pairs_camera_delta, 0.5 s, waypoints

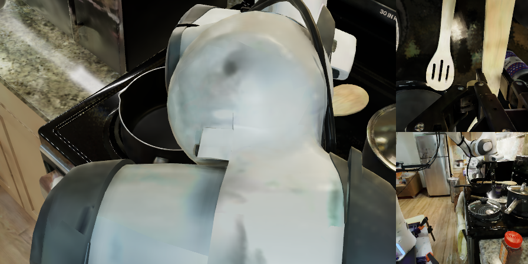R 139 -15 960, 9 55 83, -47 -71 52, 22. Camera 832, 0 -68 -74

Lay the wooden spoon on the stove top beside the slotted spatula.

position x=+0 y=+65 z=+69 rotation rx=+0.1 ry=-0.2 rz=+0.2 grip=-22
